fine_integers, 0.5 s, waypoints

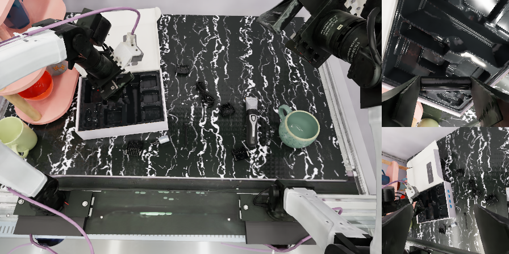R 273 -233 391, 87 32 -38, 0 -77 -64, 86. L 321 179 114, 24 -22 -95, -79 -61 -6, 68. Camera -103 -67 724, 45 0 -90, 2 -100 1
27287,-23319,39148,-21631,4505,-12625,8620,32102,17930,11419,27012,-13353,4847,6830

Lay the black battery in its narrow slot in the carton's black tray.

27289,-23318,39157,-21630,4501,-12629,8620,35889,16615,11773,22550,-17094,5041,2724
